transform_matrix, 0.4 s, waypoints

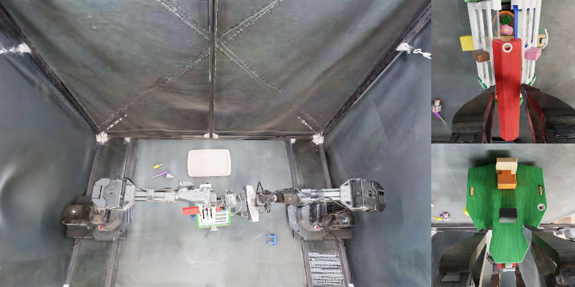R 22 -98 114, -7 70 -71, -100 -10 0, 37. L 10 24 167, 0 0 -100, -99 -11 0, 29. Camera -208 8 1243, 44 -2 -90, 0 -100 3
right matrix: 0.070 -0.995 -0.070 0.022 -0.704 -0.099 0.703 -0.098 -0.707 0.000 -0.708 0.114; gripper: 0.037
left matrix: 0.114 -0.993 0.004 0.010 -0.993 -0.114 0.003 0.024 -0.003 -0.005 -1.000 0.167; gripper: 0.029

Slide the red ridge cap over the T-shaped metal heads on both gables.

right matrix: 0.068 -0.995 -0.070 0.022 -0.700 -0.098 0.707 -0.098 -0.711 0.001 -0.704 0.115; gripper: 0.038
left matrix: 0.107 -0.994 0.004 0.012 -0.994 -0.107 0.003 0.008 -0.003 -0.005 -1.000 0.167; gripper: 0.000
